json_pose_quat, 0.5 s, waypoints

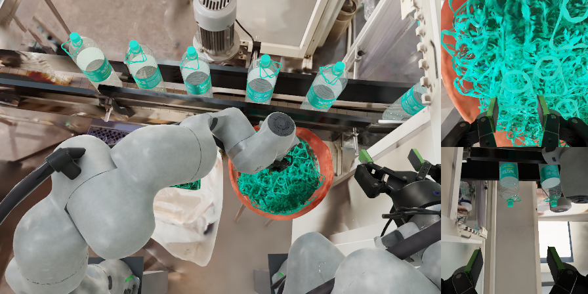R 239 -361 531, 83 -3 -56, 2 100 -2, 88. L 350 -192 70, -3 1 -100, -20 -98 0, 56. Camera 50 -33 1084, 35 -2 -94, -2 -100 1
{"right": {"position": [0.239, -0.361, 0.531], "rotation": [0.469, 0.004, 0.883, -0.014], "gripper": 0.088}, "left": {"position": [0.350, -0.192, 0.070], "rotation": [0.002, -0.995, 0.101, 0.013], "gripper": 0.056}}

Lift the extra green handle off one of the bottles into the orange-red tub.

{"left": {"position": [0.351, -0.198, 0.063], "rotation": [0.002, -0.995, 0.101, 0.000], "gripper": 0.042}}
